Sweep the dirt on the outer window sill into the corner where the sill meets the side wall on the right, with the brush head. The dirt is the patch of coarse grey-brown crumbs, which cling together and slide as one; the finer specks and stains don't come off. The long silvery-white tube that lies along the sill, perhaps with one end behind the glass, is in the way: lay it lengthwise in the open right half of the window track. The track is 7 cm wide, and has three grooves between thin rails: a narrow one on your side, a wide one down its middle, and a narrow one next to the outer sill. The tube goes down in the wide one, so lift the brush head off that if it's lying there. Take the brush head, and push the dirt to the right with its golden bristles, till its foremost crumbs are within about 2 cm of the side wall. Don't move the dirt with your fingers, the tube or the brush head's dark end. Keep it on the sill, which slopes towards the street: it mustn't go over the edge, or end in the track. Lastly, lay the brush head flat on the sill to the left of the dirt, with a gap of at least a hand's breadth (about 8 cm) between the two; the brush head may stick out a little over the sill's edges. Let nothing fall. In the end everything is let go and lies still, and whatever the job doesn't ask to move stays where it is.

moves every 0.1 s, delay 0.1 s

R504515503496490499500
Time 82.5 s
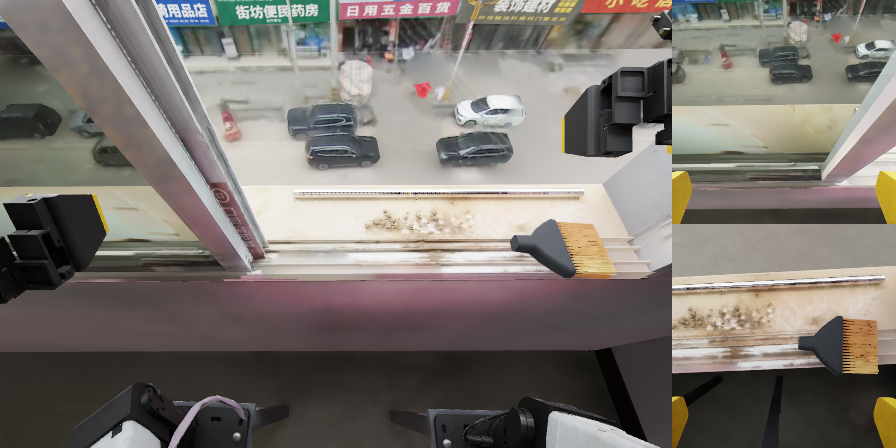C560 R571559310502590544600500496094 L432556291500556583600500500094

R508530506491480499500
R511542508488468497500
R510545509488459497500
R509543508491454497487
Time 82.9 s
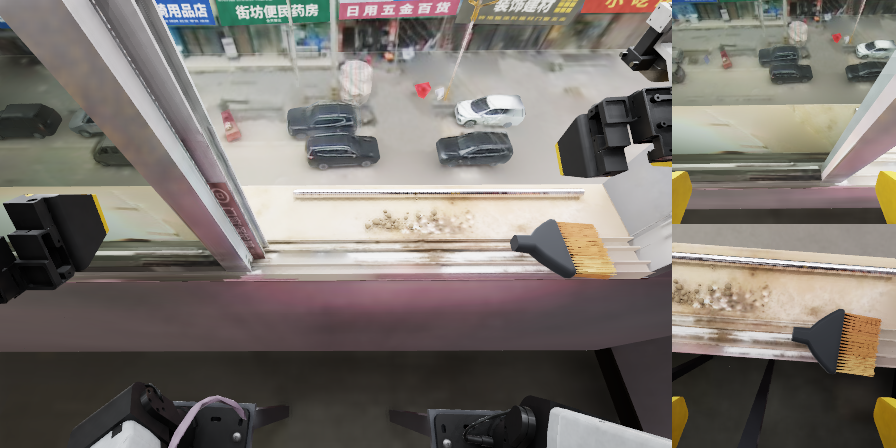C560 R575569311497594533599499512094 L432556291500556583600500500094

R509541508493451498487
R509541506494450500477
R509542505494449502482
R510539508497449503482
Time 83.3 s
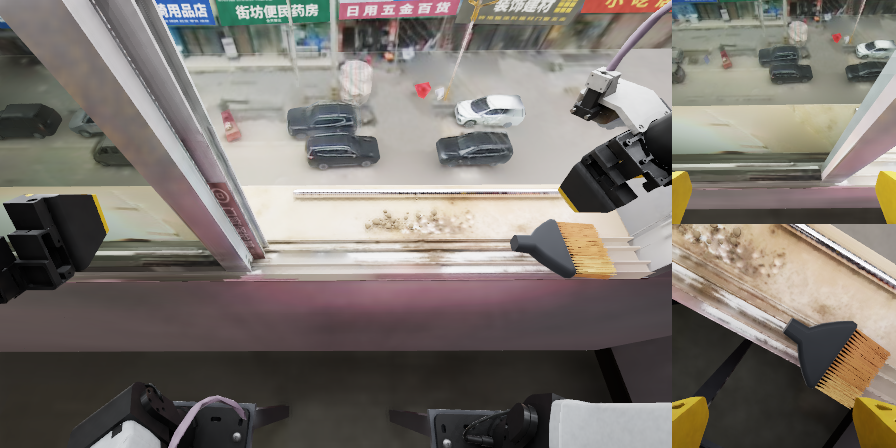C560 R580583312487598516584502554069 L432556291500556583600500500094

R511536511499448504490
R512535510500449507494
R513534511502449508500
R509538509502454508500
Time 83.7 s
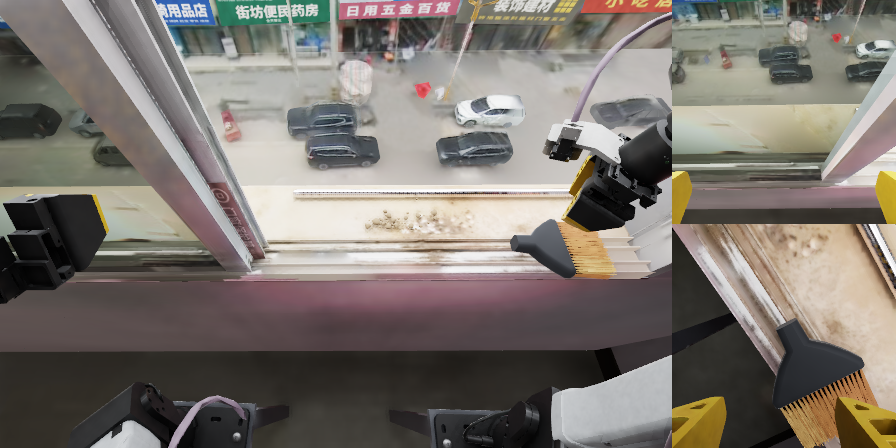C560 R584598314477597500549512586054 L432556291500556583600500500094

R504542506502459507500
R498537504504472505500
R493533500503483503500
R492520496501491503500
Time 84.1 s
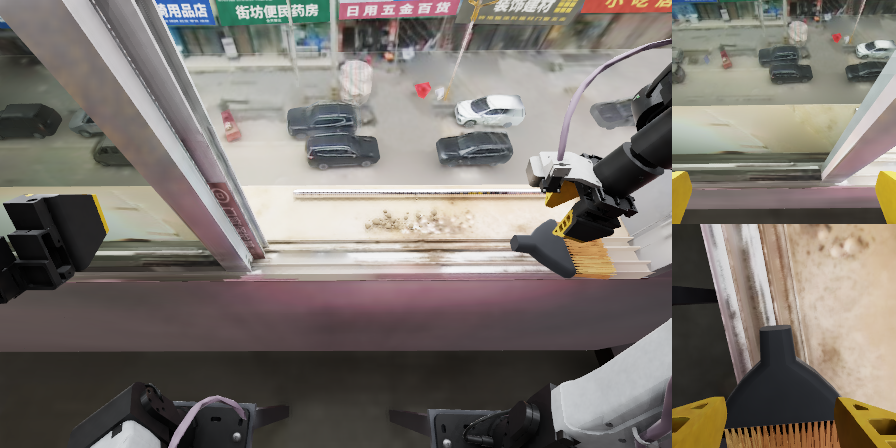C560 R586611316473596492516513598054 L432556291500556583600500500094

R494510498500495502500
R495504500500497502500
R496503501
R496503501
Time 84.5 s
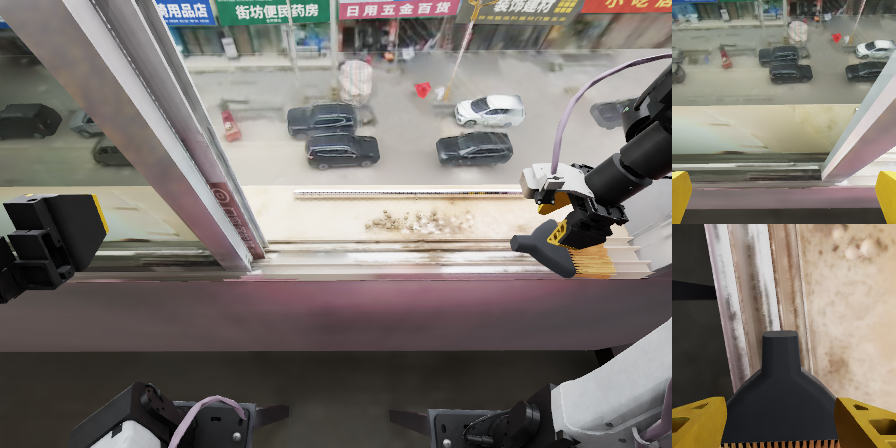C560 R586614315473596491512512599054 L432556291500556583600500500094

R496503501
R496503501
R496503501
R496503501
R496502501
R496501501
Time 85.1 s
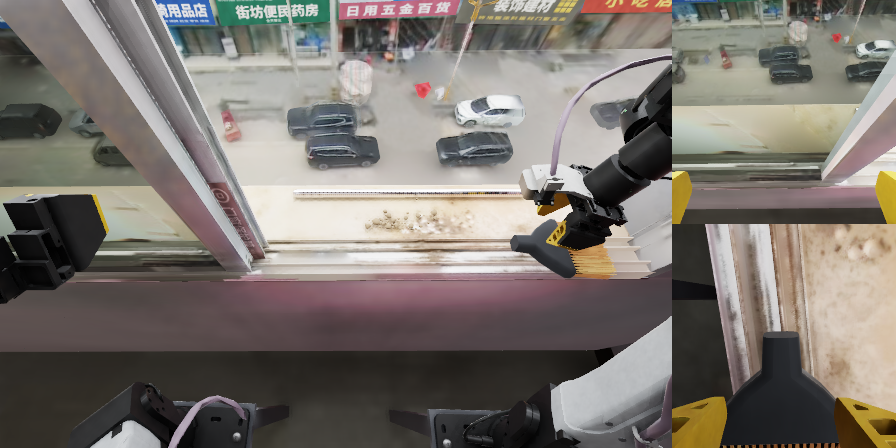C560 R586615315473596490510513599054 L432556291500556583600500500094

R496501501
R496501501
R496501501
R497501500
R498500500
hold
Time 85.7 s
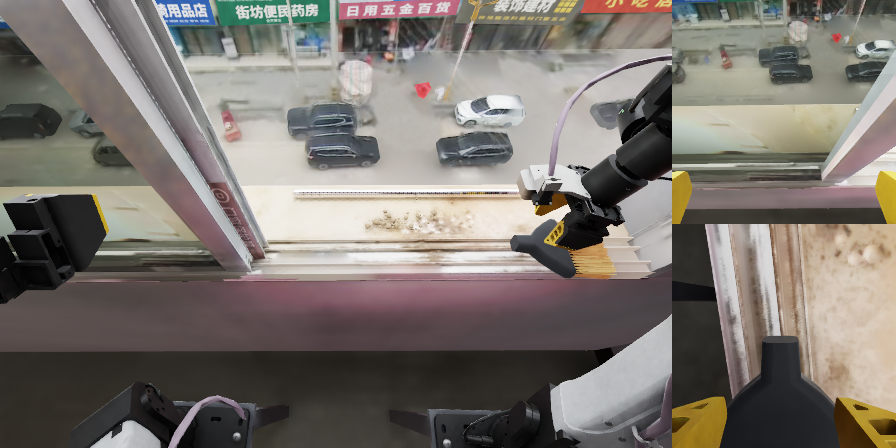C560 R585615315472595491510513599054 L432556291500556583600500500094

hold
R498503500502500497500
R496507500504500495500
R494515496501501495500
R494518494499502494500
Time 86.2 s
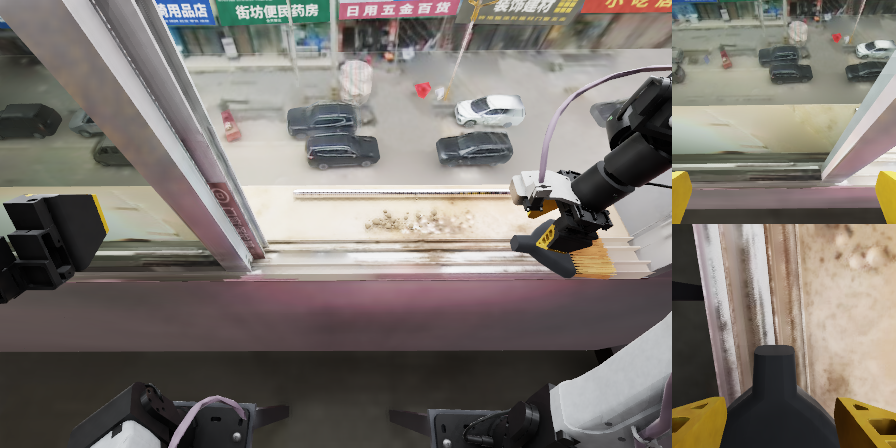C560 R583619316473596491508511599054 L432556291500556583600500500094

R497517495499503495500
R498516495498503496500
R499513496498503497500
R499513497498503498500
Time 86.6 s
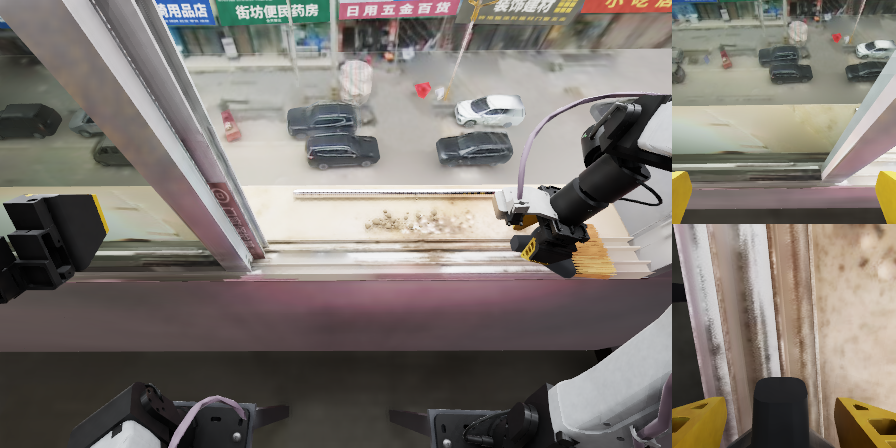C560 R581627314474596490509512599054 L432556291500556583600500500094

R500509497498503499500
R501505497498503499500
R502501498
R503500499
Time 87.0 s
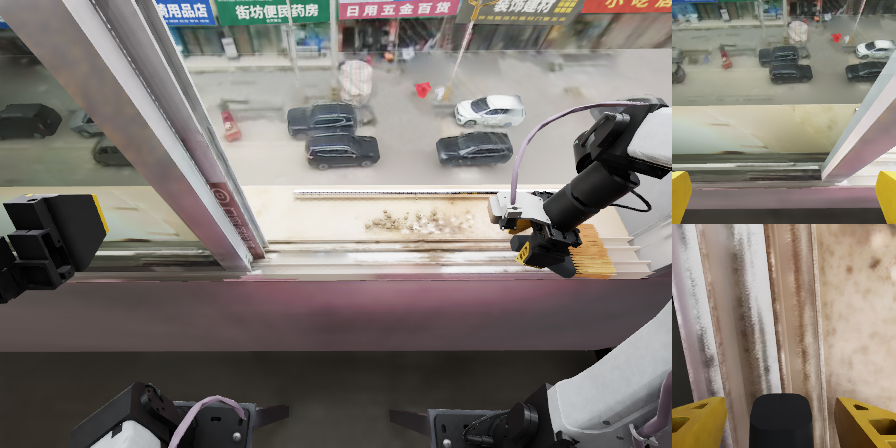C560 R580629314474596490510513599054 L432556291500556583600500500094

R502500499
R503500500
R503500500
R503500500
R503500500
R503500500
R503500500
R502500500
R503500500
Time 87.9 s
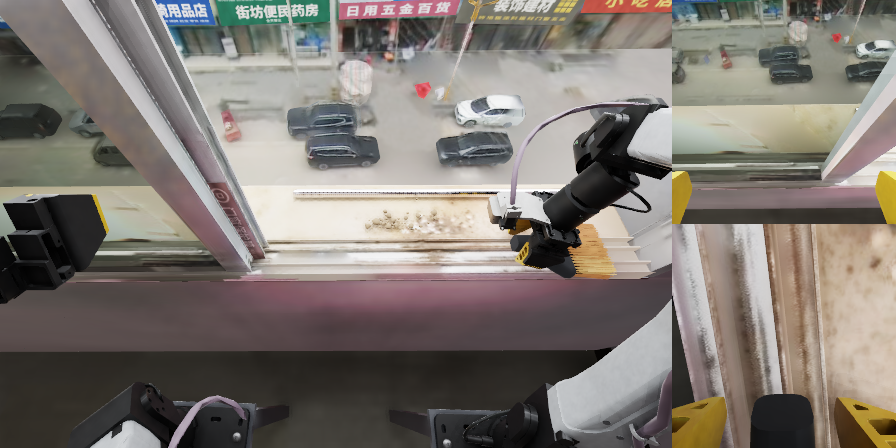C560 R580629314474596490510513599054 L432556291500556583600500500094

R502500499499501499460
R502499500500500499460
R503500500500500498469
R503499500500500498474
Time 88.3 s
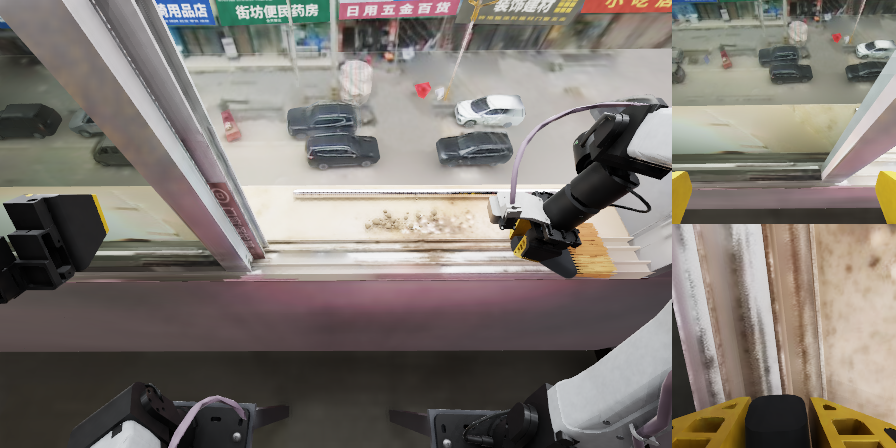C560 R580629314474596490511513599028 L432556291500556583600500500094

R502499500500500499474
R502499499500500499474
R503499500
R503499500
R503499500
R503499500
R503499500
R502499500
R502499500
R502499500
R502499500
R502499500
R502499500
R502500500
R502499500
R503482505502500497490
R503465511505500495490
R494467522505497498490
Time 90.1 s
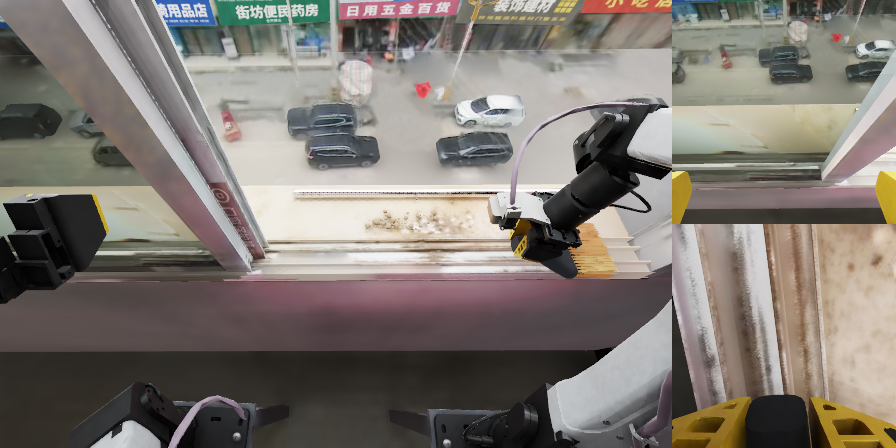C560 R580629313475596489511515598028 L432556291500556583600500500094

R484472536506495502490
R477483542506492503490
R475496542504491505490
R479512525501494505490
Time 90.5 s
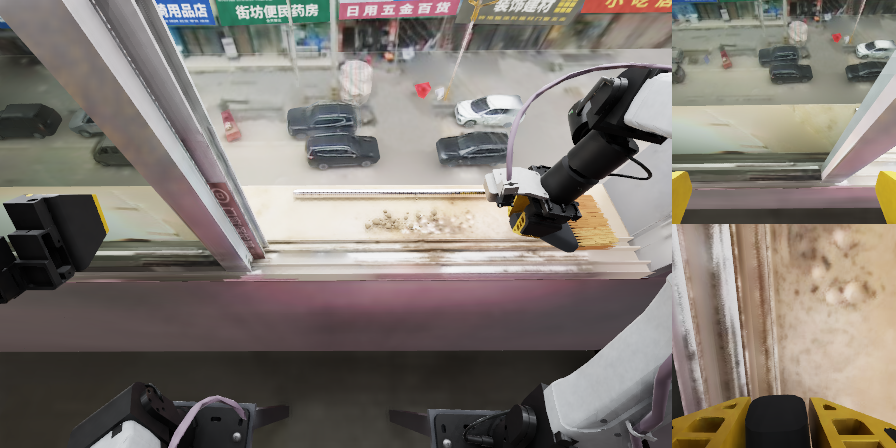C560 R577622323478597491504510599028 L432556291500556583600500500094

R485520511500497505490
R491513505500499504490
R492507500499499504490
R495503498499500503490
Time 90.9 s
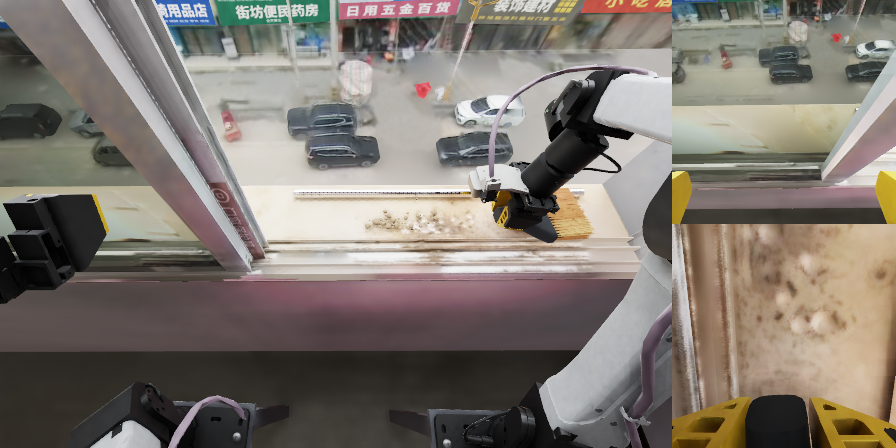C560 R574627327476597490500510600028 L432556291500556583600500500094

R497502498499501502490
R497502498
R497502499
R497502499
R497502499
R497502499
R497502499
R497501499
R497501499
R498500499
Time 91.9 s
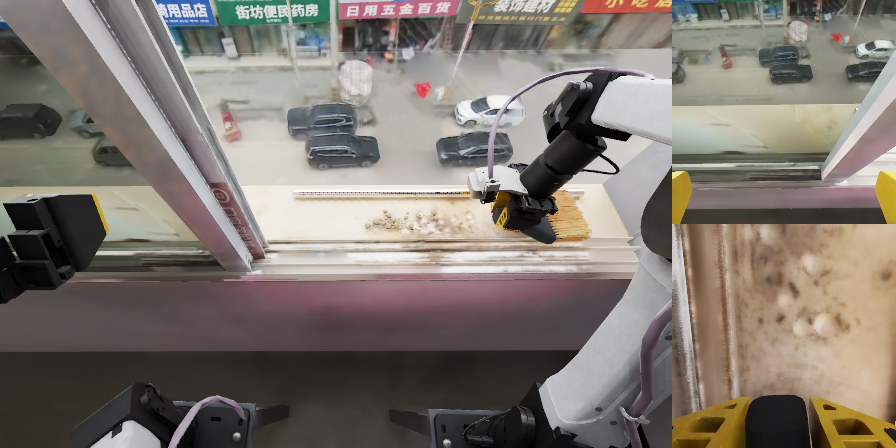C560 R574628327476597490500510599028 L432556291500556583600500500094

R498500499
R498500499
R498500499
R498500499
R498500499
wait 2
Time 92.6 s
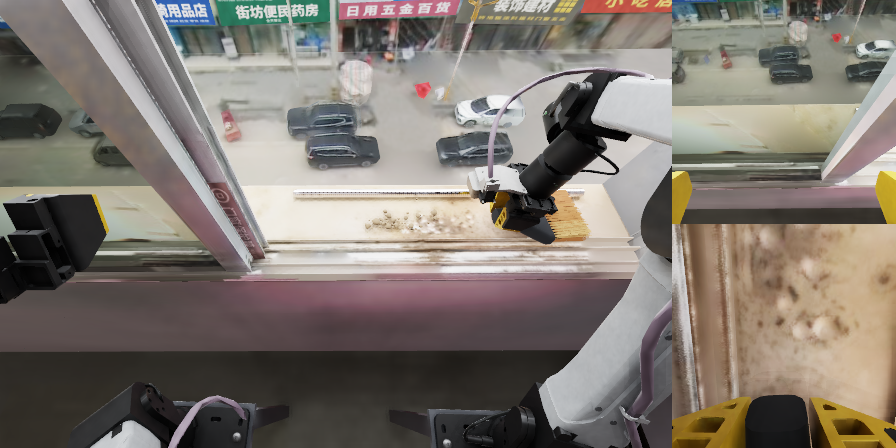C560 R574628327475596490500510599028 L432556291500556583600500500094

hold
hold
R499504499
R499509499500500501490
R500513499
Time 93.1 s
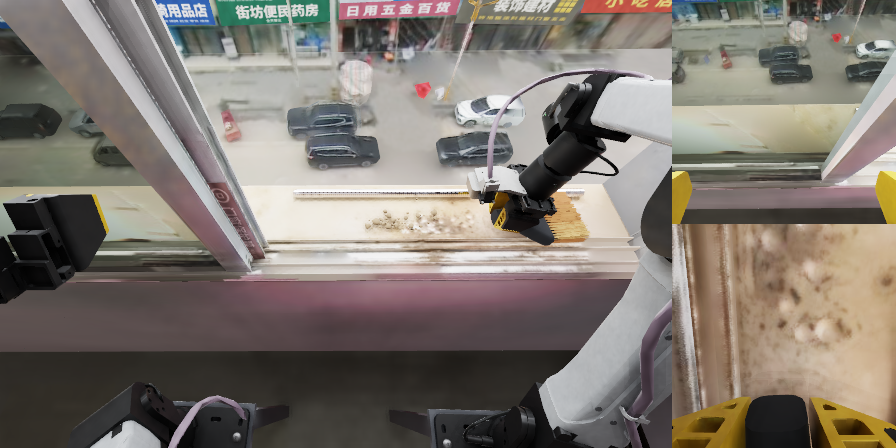C560 R573629326474596489501512599028 L432556291500556583600500500094

R501514500501500499490
R502509501
R502504501
R502504501
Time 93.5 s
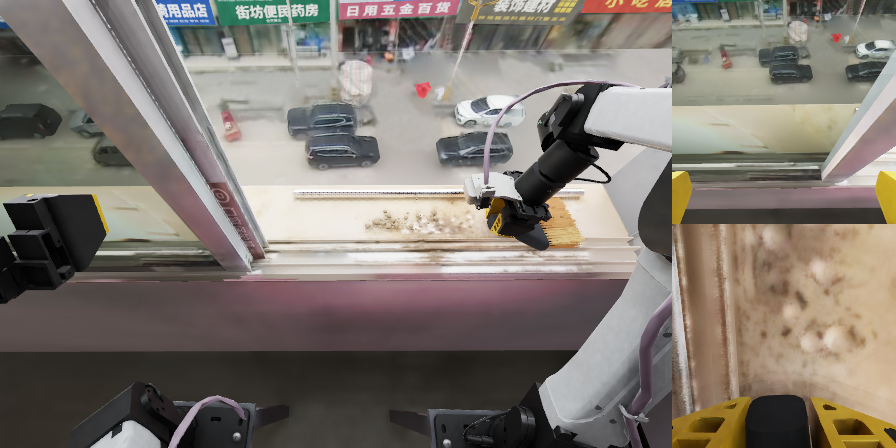C560 R573631326474596489501512599028 L432556291500556583600500500094

R502504501
R502504501
R502503501
R502504500
R502503500
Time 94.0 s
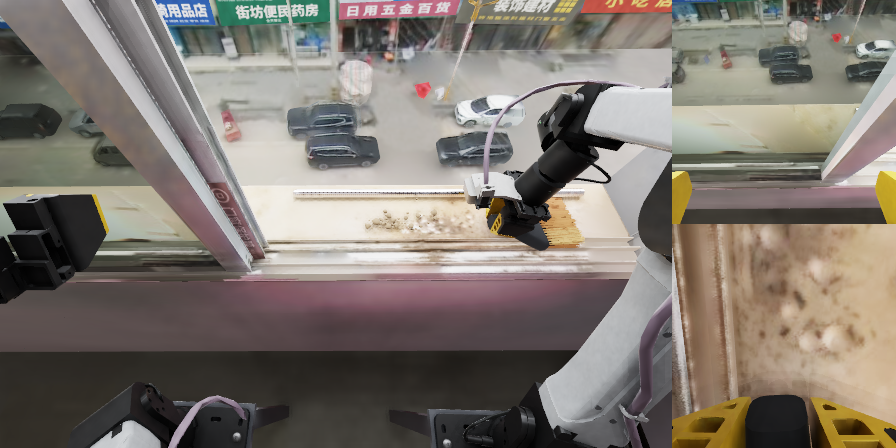C560 R573631326474596489502512599028 L432556291500556583600500500094

R502503500
R502503500
R502503500
R502503500
R502503500
R502503500500498499521
R502503500500498499521
R502503500500498499517
hold
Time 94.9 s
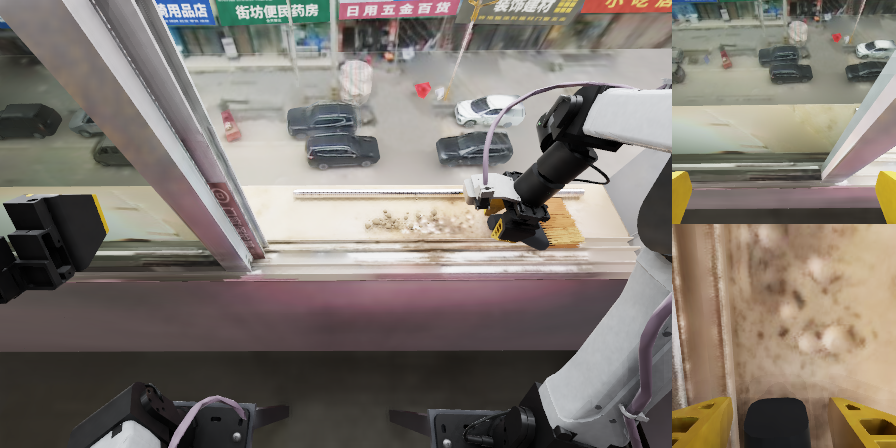C560 R573632326474596489502512599048 L432556291500556583600500500094

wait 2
R506482504503499498500
R509463508505499496500
R510446510506499496500
R510432514509499496500
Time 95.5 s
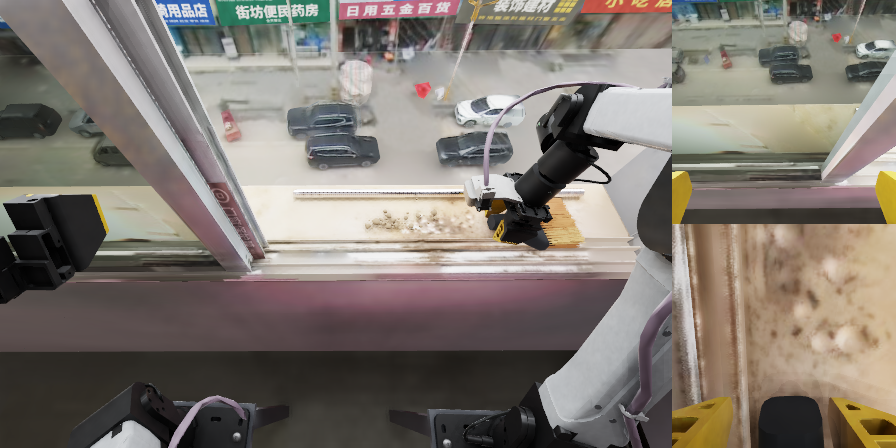C560 R573630324474596486500515599048 L432556291500556583600500500094

R495438532510500498500
R480450546509500501500
R470465558509501501500
R463480560507502501500
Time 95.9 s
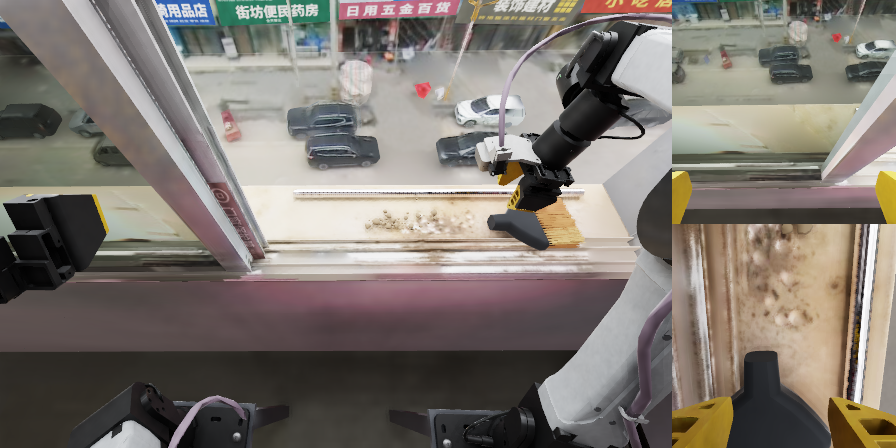C560 R571612337477597493498506600048 L432556291500556583600500500094

R469501543503503501500
R477514527500504501500
R486521512498504501500
R490523507498503501500
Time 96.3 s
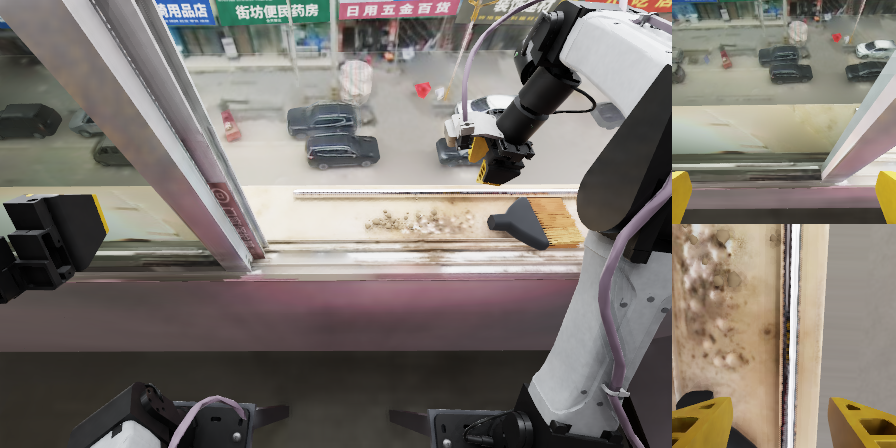C560 R563617346477597492498507600048 L432556291500556583600500500094

R492512503
R493505499
R493501500
R494499501
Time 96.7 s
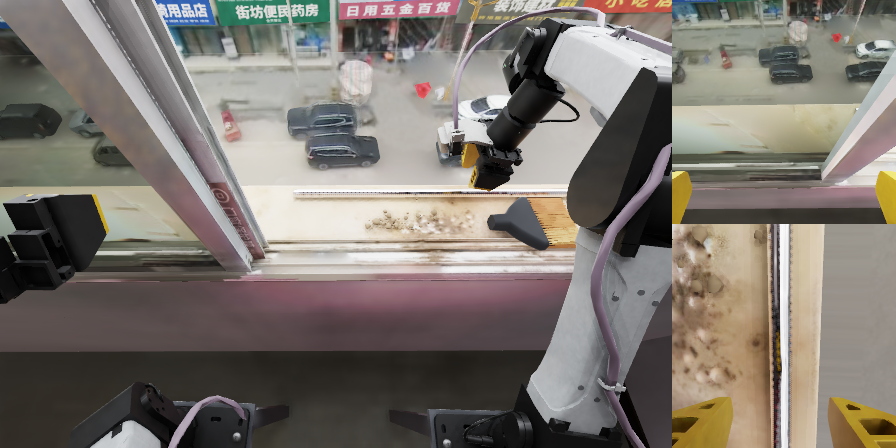C560 R562621347477597492500508600048 L432556291500556583600500500094

R494499501
R494499501
R494499501
R494499501
R495499501
R496499501
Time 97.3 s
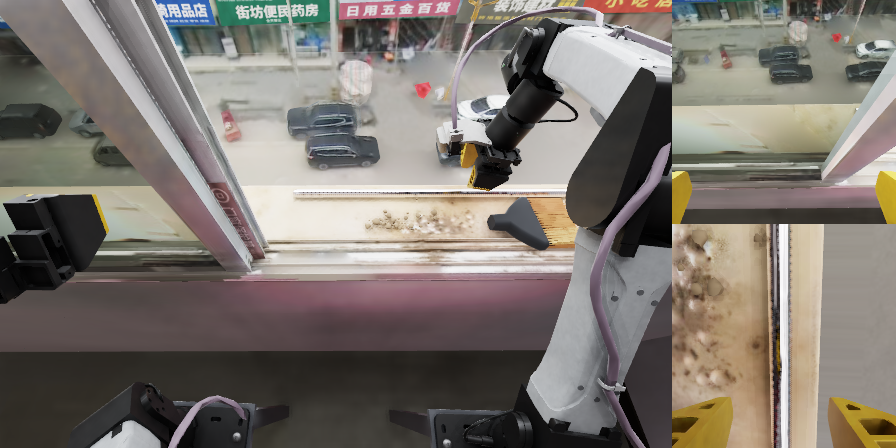C560 R562621347477597492500508600048 L432556291500556583600500500094

R496499501
R496499501
R496499501
R497499501
R497499501
R497499501
R497499501
R497499501
R497499501
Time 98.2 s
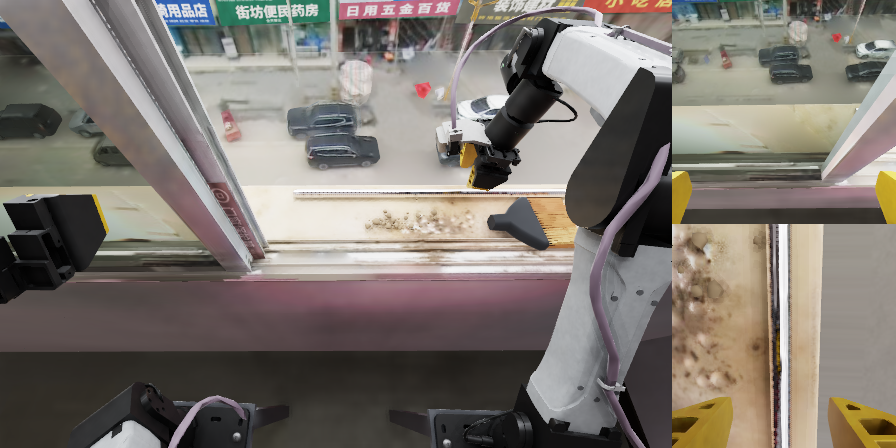C560 R561621347477597492500509600048 L432556291500556583600500500094

R498499501
hold
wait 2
R498504501
R495509501502501500500
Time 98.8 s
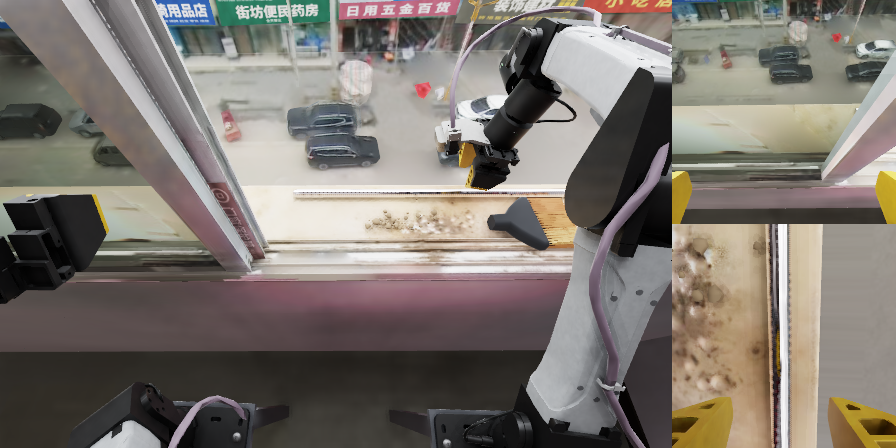C560 R561621347476597492500508600048 L432556291500556583600500500094

R493518498
R491522493
R492522492498500500500
R494524492
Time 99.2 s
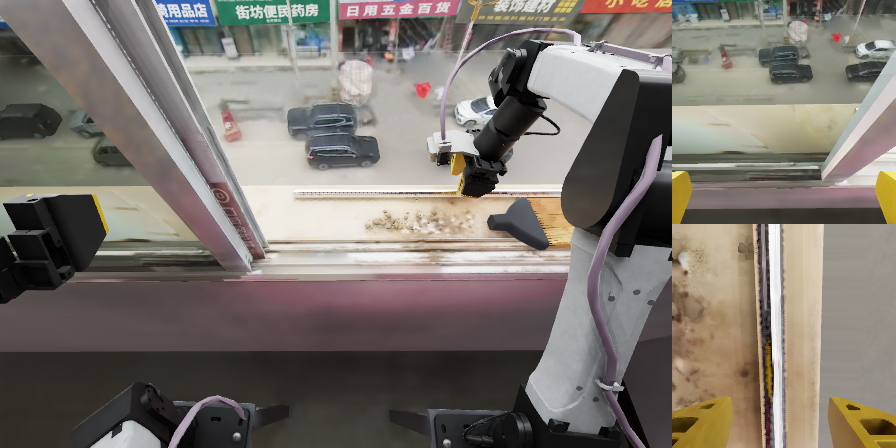C560 R559628347476597493501507600048 L432556291500556583600500500094

R496520493
R497517492
R499509495
R499504497
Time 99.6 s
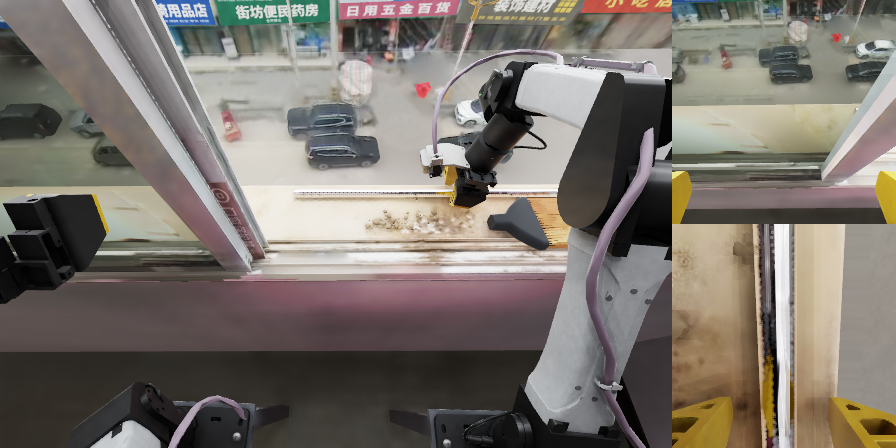C560 R557634345476597493501508600048 L432556291500556583600500500094

R500502497
R500502498
R500502498
R500502498
R500502498
R500502498
R500502497
R500502498
R500502498
R500502498
R500502498
R500502498499500500460
R500502498499500500460
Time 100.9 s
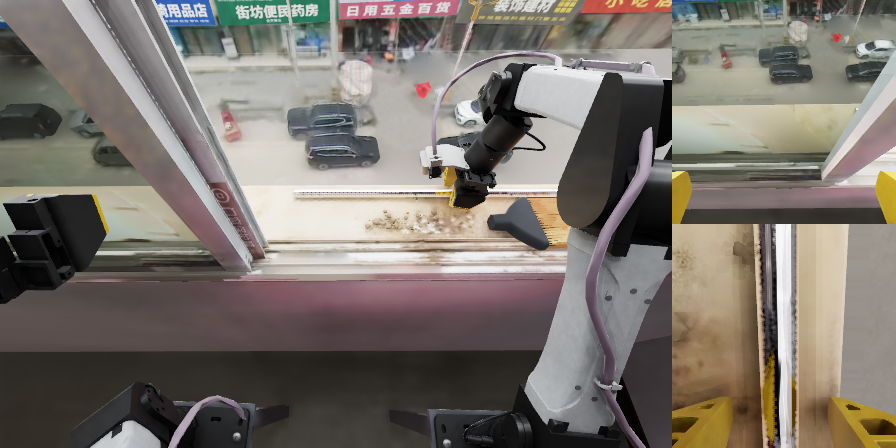C560 R557635345476597492501508600025 L432556291500556583600500500094

R500502499499500499476
R501502498499500499485
R501502498499500499485
R501502498499500499485
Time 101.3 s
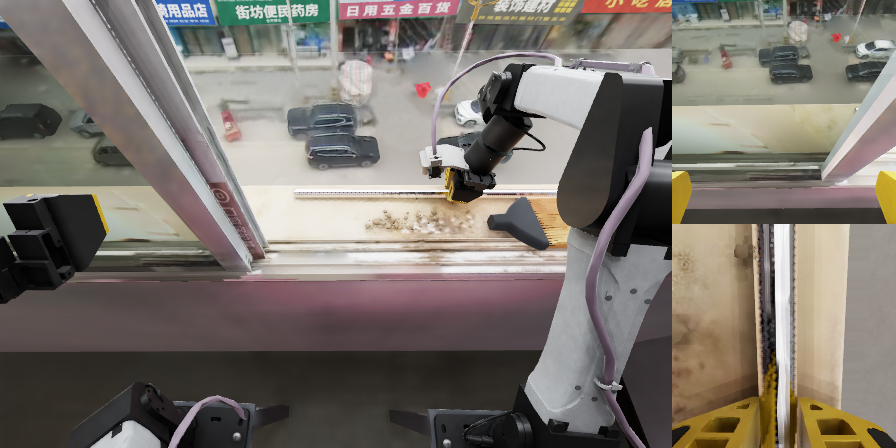C560 R557635345476597493501508600017 L432556291500556583600500500094

R501502498
R501502498
R501502498
R501502498
R501502498
R501502499
R501502499
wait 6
R500480504503499499490
R499458508506498498490
R497443506506499498490
R496429511510500498490
R501432498512501499490
R506440483512501499490
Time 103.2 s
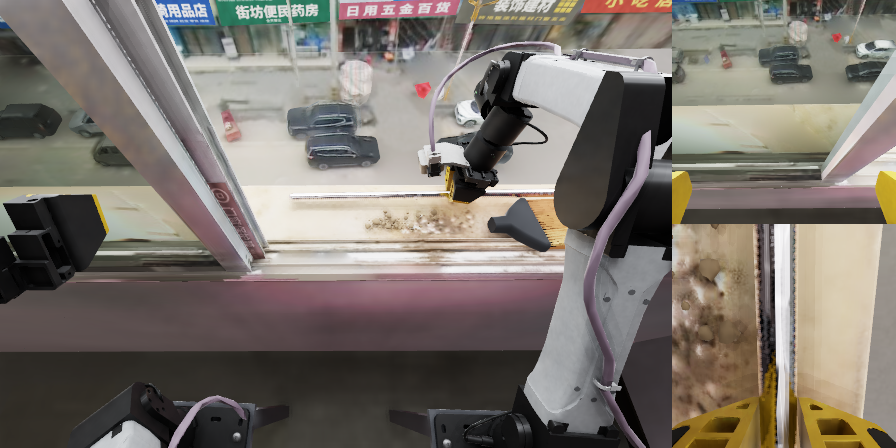C560 R556629341478597486500514599017 L432556291500556583600500500094

R507455465510501500490
R507469459508501500490
R507476456507500500490
R509477457507500500490
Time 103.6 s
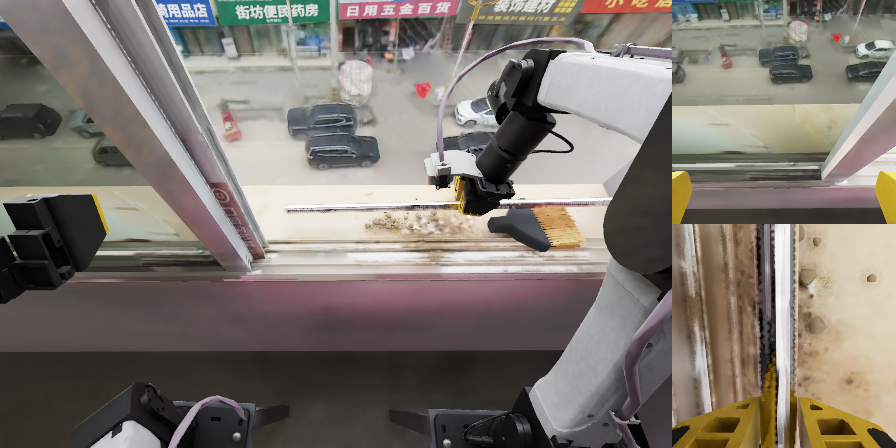C560 R555621327479597487500513599017 L432556291500556583600500500094

R509481461508500500490
R508485465509500500490
R507500478506500501490
R506512490504500501490
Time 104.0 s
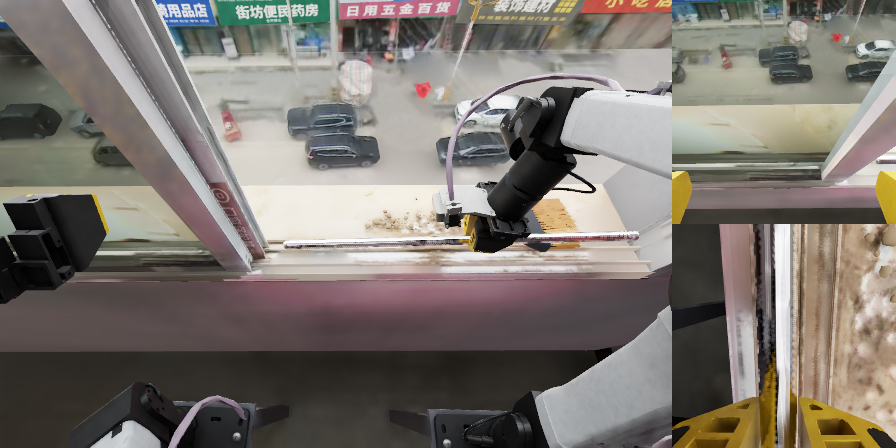C560 R556622311480597486500514599017 L432556291500556583600500500094

R505508501504501501490
R504499503503501501490
R502493506504501502490
R500492507504501503490
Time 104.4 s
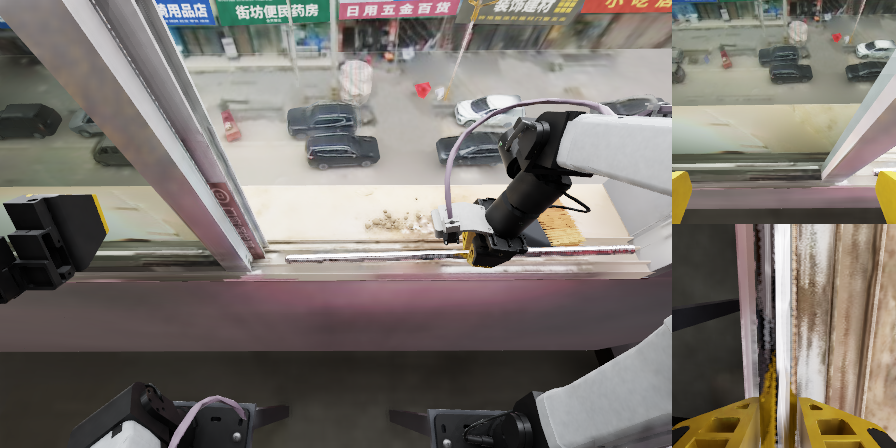C560 R557626308480597485500515599017 L432556291500556583600500500094

R500492507504501503490
R500492507504501503490
R500492508505501503490
R500492508505501503490
R500492508505501503490
R500491508505501503490
R500491507504501503490
R500491507504501503490
R500491508505501503490
R501491509505501503490
R501491508505501503490
R500491508505501503490
R500491508505501503490
R500491511508501505490
R500491513511502506490
R499501509508502506490
